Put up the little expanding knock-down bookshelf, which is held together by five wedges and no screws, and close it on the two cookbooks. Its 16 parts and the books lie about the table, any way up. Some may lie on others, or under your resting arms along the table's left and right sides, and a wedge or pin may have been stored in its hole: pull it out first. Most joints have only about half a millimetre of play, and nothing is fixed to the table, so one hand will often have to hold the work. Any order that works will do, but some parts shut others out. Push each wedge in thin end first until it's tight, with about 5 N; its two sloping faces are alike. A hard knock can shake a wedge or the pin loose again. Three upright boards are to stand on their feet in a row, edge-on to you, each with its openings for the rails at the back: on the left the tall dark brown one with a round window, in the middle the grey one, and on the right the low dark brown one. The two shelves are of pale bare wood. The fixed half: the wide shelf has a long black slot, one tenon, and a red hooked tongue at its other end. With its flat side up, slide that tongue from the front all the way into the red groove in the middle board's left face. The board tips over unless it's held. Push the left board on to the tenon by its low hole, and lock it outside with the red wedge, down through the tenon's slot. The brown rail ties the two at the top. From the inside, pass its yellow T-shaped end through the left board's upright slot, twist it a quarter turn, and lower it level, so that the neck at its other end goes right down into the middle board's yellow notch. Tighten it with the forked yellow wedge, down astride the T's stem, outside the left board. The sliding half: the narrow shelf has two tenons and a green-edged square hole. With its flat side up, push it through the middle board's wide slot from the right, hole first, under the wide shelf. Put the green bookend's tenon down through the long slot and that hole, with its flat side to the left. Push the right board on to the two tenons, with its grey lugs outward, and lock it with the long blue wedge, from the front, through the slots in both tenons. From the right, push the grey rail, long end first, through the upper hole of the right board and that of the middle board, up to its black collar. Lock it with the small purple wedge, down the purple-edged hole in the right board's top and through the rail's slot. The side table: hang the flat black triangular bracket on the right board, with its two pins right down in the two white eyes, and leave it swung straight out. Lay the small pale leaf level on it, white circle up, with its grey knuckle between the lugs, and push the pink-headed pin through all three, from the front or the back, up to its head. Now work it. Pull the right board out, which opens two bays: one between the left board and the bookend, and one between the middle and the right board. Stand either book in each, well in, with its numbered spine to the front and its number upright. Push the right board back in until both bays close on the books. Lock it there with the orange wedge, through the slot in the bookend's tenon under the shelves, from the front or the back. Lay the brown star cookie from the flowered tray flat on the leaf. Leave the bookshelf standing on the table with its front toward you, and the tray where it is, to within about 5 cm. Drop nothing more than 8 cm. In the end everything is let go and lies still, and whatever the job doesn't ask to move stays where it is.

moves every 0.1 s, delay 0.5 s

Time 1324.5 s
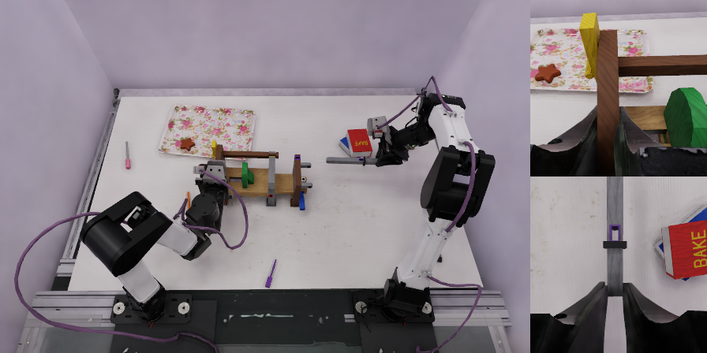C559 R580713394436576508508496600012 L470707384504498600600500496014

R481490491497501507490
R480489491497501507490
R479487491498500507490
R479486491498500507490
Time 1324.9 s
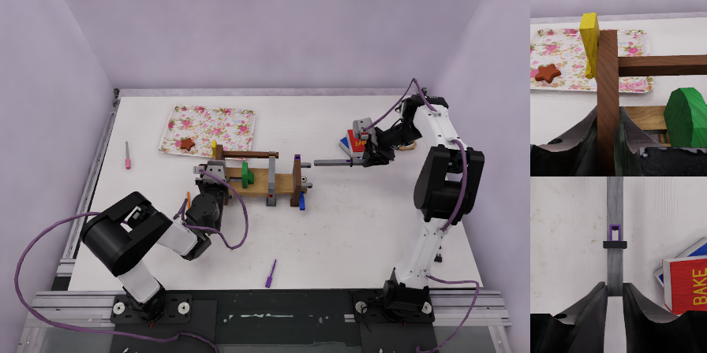C559 R572715394435576504503497600012 L470707384504498600600500496014

R480485491498500507490
R482484491499500507490
R485483491499500507490
R488483491499501506490
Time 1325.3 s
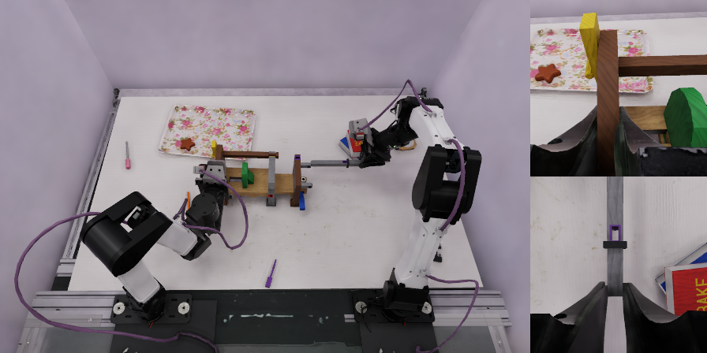C559 R569717394435576504504498600012 L470707384504498600600500496014

R489481491499501506490
R490481491499500506490
R490481491499500506490
R491482491499500506490
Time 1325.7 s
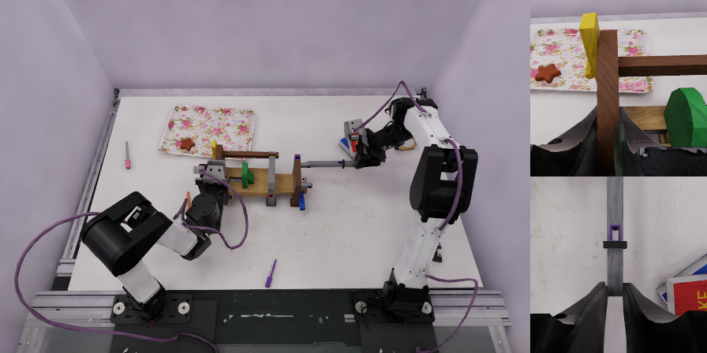C559 R566718394434575503503499600012 L470707384504498600600500496014

R492486492499500505490
R495492494499500503490
R498498496
R500503498
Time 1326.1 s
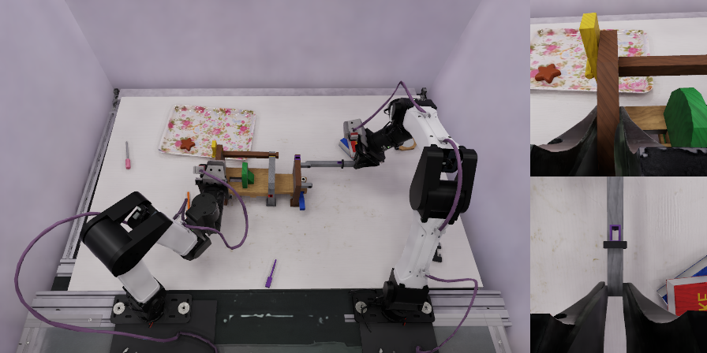C559 R566717394433575503504499600012 L470707384504498600600500496014

R501504499
R501504500
R501504500
R501503501
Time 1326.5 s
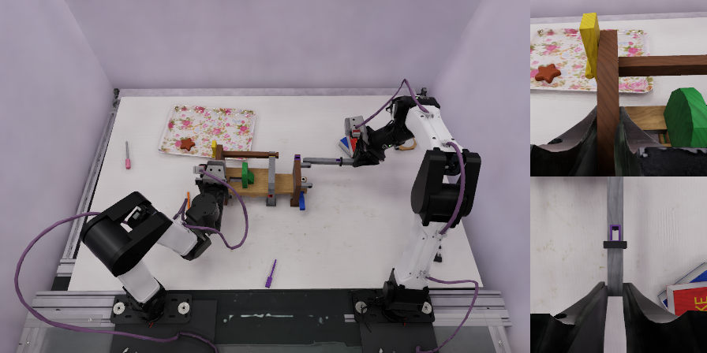C559 R564712392430572504504499600012 L470707384504498600600500496014

R501503501
R501502502
R501502502
R501502502
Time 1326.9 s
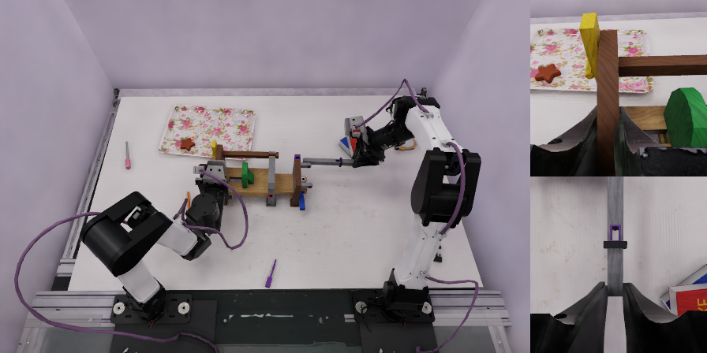C559 R564712391430571503504500600012 L470707384504498600600500496014

R501502502
R499501501499499499490
R496499501499498499490
R496499501
R498499501
R500499502
R502499503
R502499503
R502499503
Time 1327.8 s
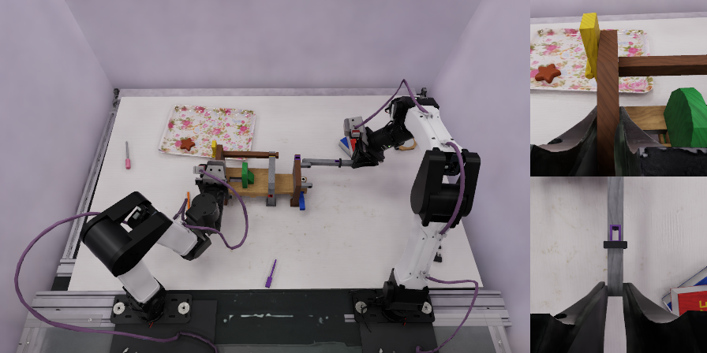C559 R563712391430571502503500600012 L470707384504498600600500496014

R502500503
R502501501
R502501500
hold
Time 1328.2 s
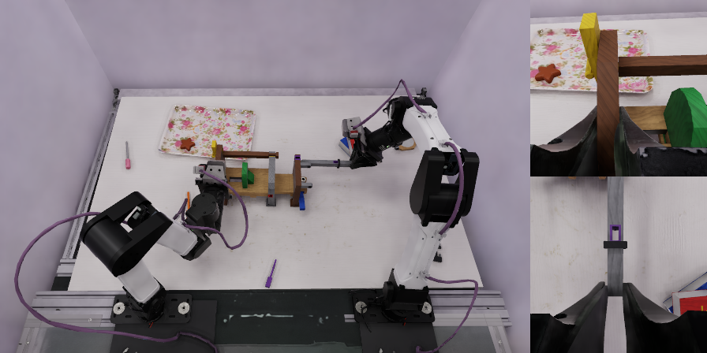C559 R562712391430571501503501600012 L469707384504498600600500496014

hold
hold
hold
hold
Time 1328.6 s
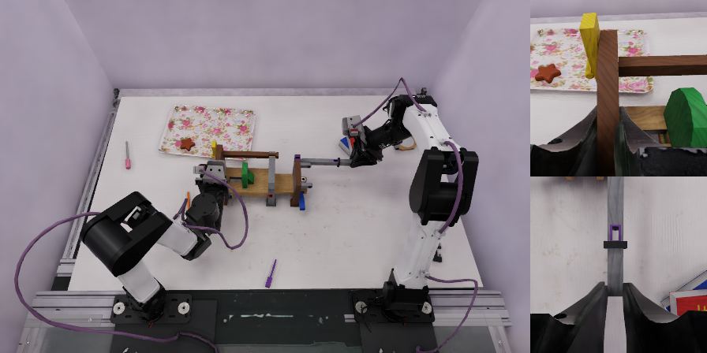C559 R562712391430571501503501600013 L469707384504498600600500496014

hold
hold
R499500500
R498500500
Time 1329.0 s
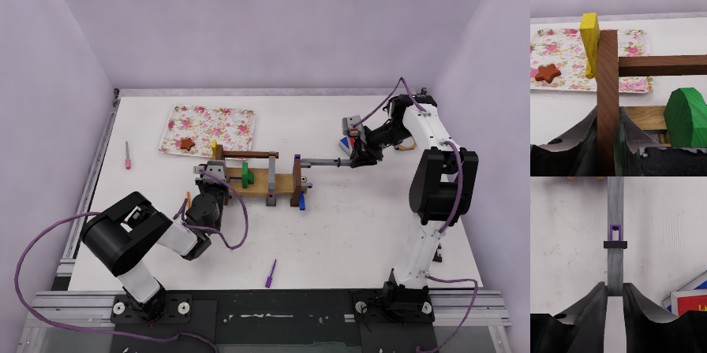C559 R562712391430572501503502600013 L469707384504498600600500496014

R498501501
hold
R498501501
R498502502
R497503502
R496504502
R497505502
R497506501
R497506500
R497507498
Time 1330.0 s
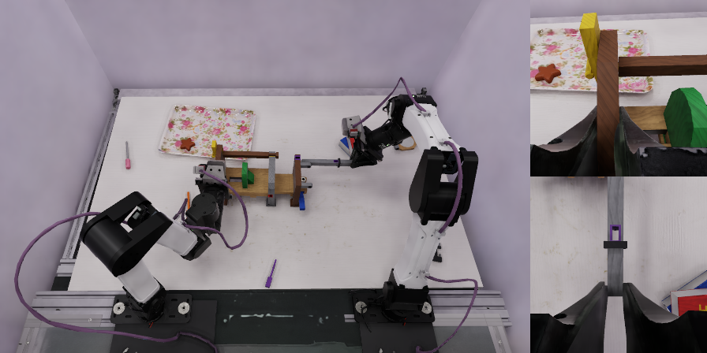C559 R562712391431572501502502600013 L469707384504498600600500496014

R495506497
R493504496
R494503497
R495503497
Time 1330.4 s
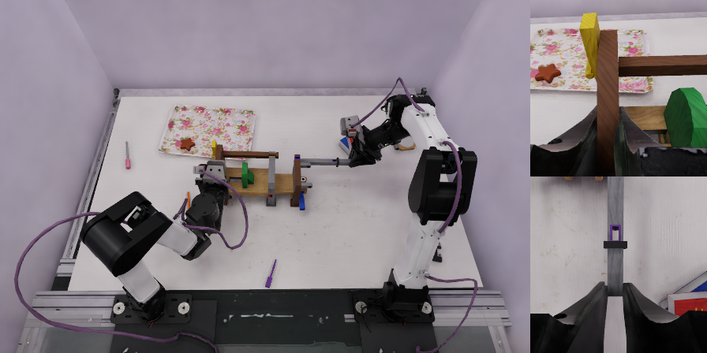C559 R561712392431572501502500600013 L469707384504498600600500496014

R498502498
R498502498
R499502498
R499502498
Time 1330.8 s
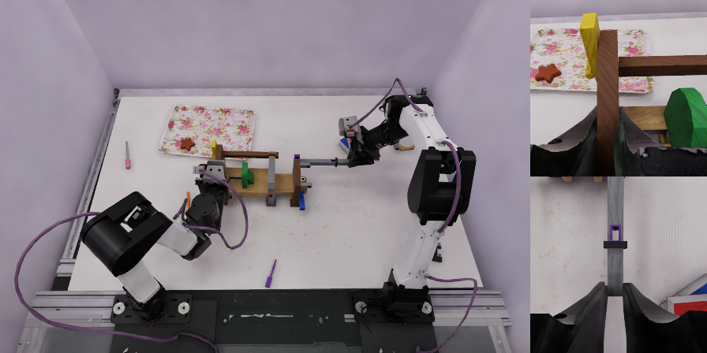C559 R560713392431572501501500600013 L469707384504498600600500496014

R499502498
R499501498
R499500498
R499498499
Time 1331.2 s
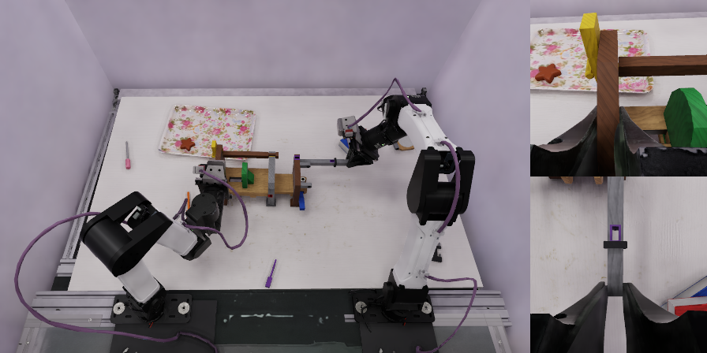C559 R560713392431572501501501600012 L469707384504498600600500496014

R499497500
R499496500
R499496500
R492496501501499502490
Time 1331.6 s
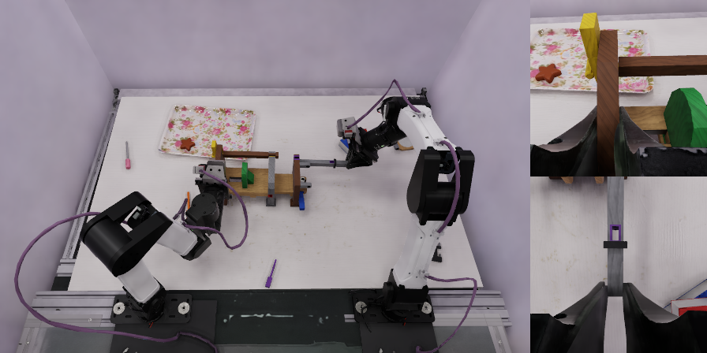C559 R560714392431572500503502600013 L469707384504498600600500496014

R485495502
R480496502
R479496502
R480496501
R480496500
R480496500500500501490
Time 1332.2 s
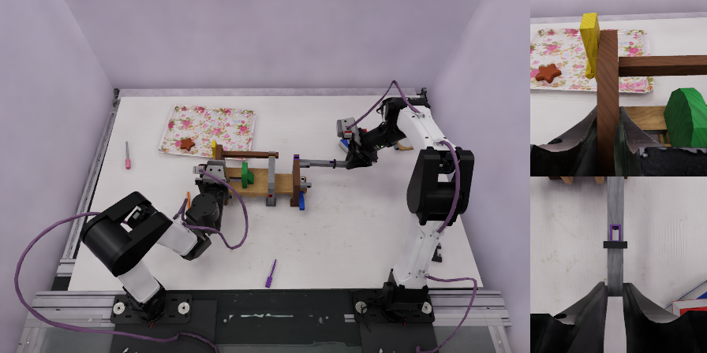C559 R558714392431572500502502600013 L469707384504498600600500496014

R481496499
R485496499
R487497498500499501490
R489497498
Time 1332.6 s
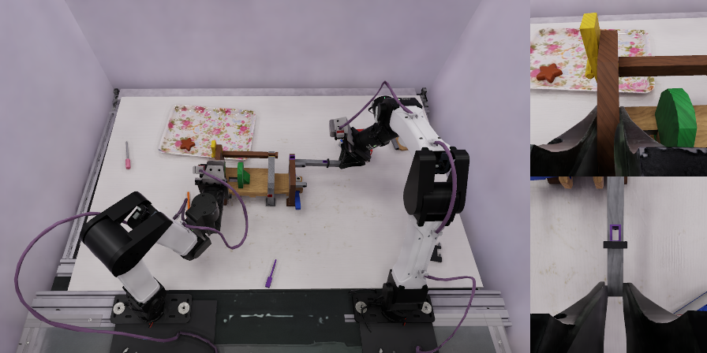C559 R554714392431572500502501600013 L469707384504498600600500496014

R488497498
R489497498
R495498498500500499490
R500499498
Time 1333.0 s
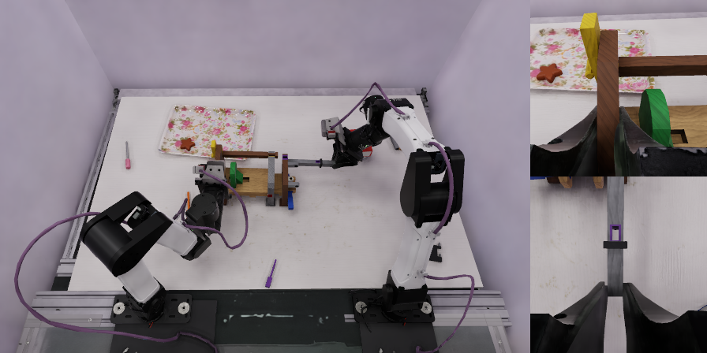C559 R549715392431572500501501600013 L469707384504498600600500496014

R500499497
R499499498
R499499498
R499499498
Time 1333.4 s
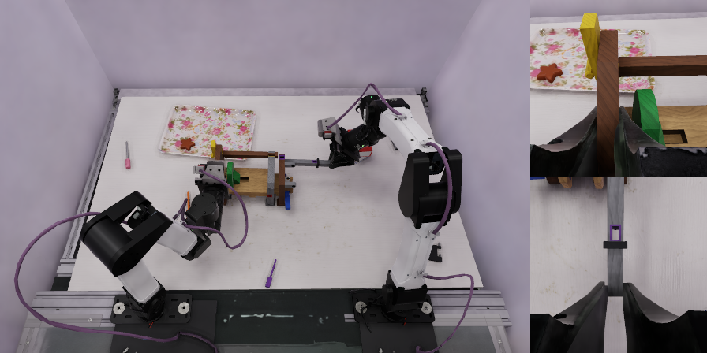C559 R547714392431573500502501600013 L469707384503498600600500497014

R499499498
R499499498
R499499498
hold
R492499500
R487498500
R486498500500500501490
R483499500
R481500500499498502490
R482501500499498503490
